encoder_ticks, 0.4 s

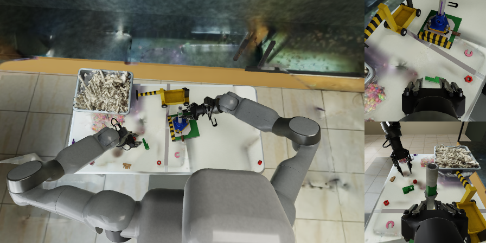R joints 16 56 -83 77 58 -1 -37, 490 63 224, -3 75 -66, 100 5 1, 22. L joints 7 -15 66 -102 -49 26 14, 367 290 130, 26 -34 -90, -79 -62 0, 46. Camera 70 47 1388, 32 0 -95, 5 -100 1
2235,2688,1101,2924,2709,2040,1626,22,2132,1879,2801,890,1493,2345,2207,46

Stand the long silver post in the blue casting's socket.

2220,2698,1098,2907,2704,2051,1630,0,2132,1879,2801,890,1493,2345,2207,46
